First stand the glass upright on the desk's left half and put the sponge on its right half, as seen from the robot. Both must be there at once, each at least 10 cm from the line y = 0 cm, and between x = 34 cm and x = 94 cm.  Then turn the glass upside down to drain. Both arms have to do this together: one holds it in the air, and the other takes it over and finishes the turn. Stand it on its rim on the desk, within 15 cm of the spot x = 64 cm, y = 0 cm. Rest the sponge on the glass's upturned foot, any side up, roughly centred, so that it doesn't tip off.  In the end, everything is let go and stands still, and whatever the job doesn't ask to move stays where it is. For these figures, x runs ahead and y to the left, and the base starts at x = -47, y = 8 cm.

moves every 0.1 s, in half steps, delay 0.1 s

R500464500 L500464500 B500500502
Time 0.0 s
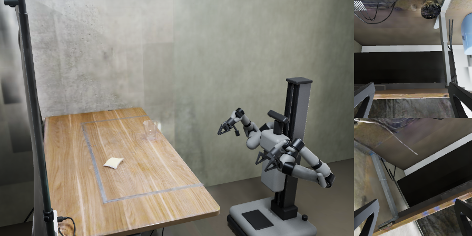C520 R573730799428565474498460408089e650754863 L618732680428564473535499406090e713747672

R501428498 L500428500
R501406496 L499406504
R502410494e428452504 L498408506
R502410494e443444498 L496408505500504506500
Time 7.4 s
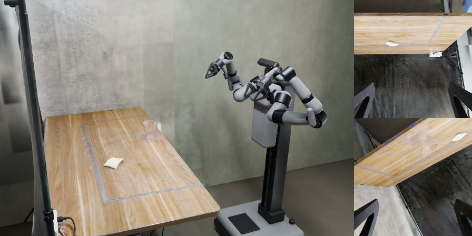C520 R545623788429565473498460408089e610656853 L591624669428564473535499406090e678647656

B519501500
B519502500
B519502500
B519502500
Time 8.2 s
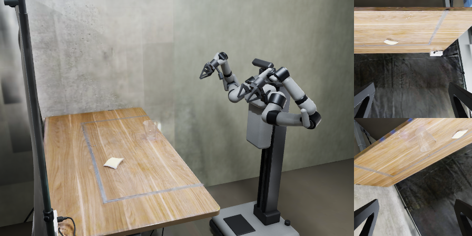C520 R536623784429565473498460408089e601656849 L582624666428564473535499406090e668647652

B519501500
B519502500
B519502500
B519502500
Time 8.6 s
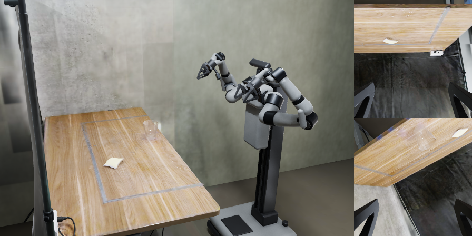C520 R531623782429565473498460408089e596656847 L577624664428564473535499406090e664647650

B519502500
B519501500
B519501500
B519501500
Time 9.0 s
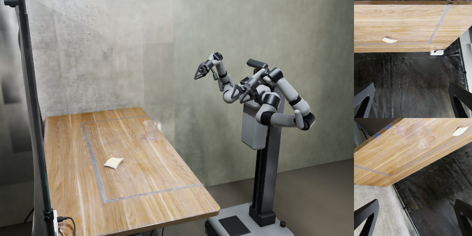C520 R527623781429565473498460408089e591656845 L572624662428564473535499406090e659647648

B520501500
B520501500
B520502500
B519502500
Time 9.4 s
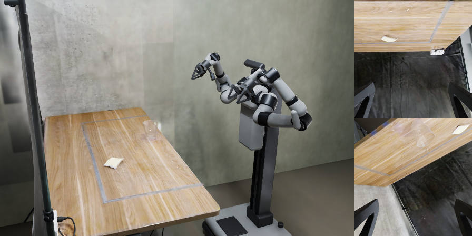C520 R522623779429565473498460408089e587656844 L568624660428564473535499406090e654647647

B519502500
B519502500
B519501500
B519501500
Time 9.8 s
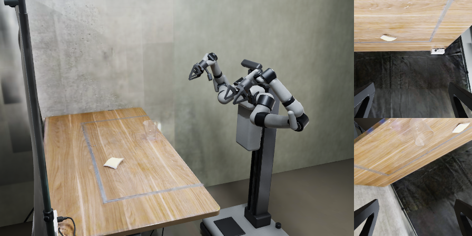C520 R517623777429565473498460408089e582656842 L563624658428564473535499406090e650647645

B519501500
B519501500
B519502500
B519502500
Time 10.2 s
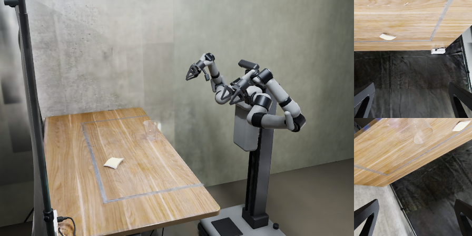C520 R513623775429565473498460408089e578656840 L559624657428564473535499406090e646647643

B519502500
B519502500
B519501500
B519501500
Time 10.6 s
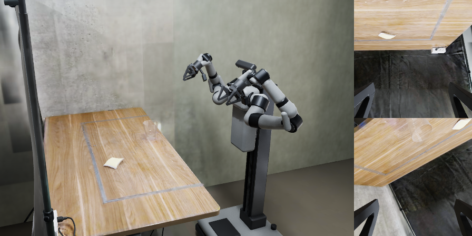C520 R508623773429565473498460408089e573656838 L554624654428564473535499406090e640647641

B519501500
B519501500
B519501499
B519502499
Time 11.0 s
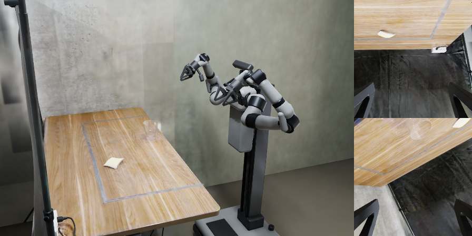C520 R504623772429565473498460408089e569656836 L550624653428564473535499406090e636647639

B519502500
B519502500
B519502500
B519501500
